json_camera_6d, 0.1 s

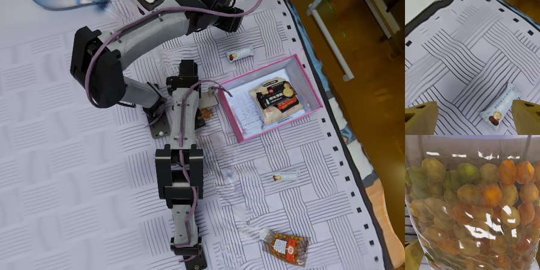R -45 -83 820, -1 18 98, 39 91 -16, 94. L 74 -373 690, 40 -43 81, 87 46 -18, 62. Camera 804, 0 -16 -99
{"right": {"position": [-0.045, -0.083, 0.820], "rotation": [0.923, -0.379, 0.075, 0.386, 0.909, -0.159], "gripper": 0.094}, "left": {"position": [0.074, -0.373, 0.690], "rotation": [0.300, -0.774, -0.557, 0.868, 0.464, -0.177], "gripper": 0.062}}

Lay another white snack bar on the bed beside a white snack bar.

{"right": {"position": [-0.044, -0.086, 0.792], "rotation": [0.923, -0.383, 0.050, 0.386, 0.917, -0.105], "gripper": 0.094}, "left": {"position": [0.074, -0.373, 0.690], "rotation": [0.302, -0.774, -0.556, 0.867, 0.465, -0.177], "gripper": 0.063}}
